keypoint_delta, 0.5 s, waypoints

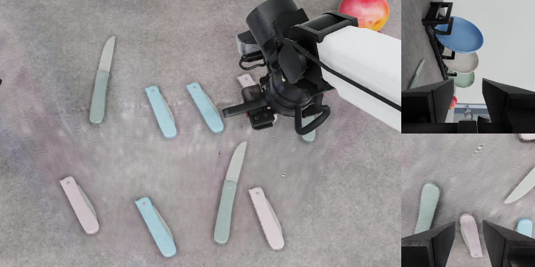R 118 695 343, -5 98 17, -96 0 -29, 34. L -258 584 337, 51 1 86, -1 -100 2, 35. Camera 723, 2 91 41, 100 -2 0

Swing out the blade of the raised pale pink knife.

R500515499506499500497500497 L501500499498496501498505501
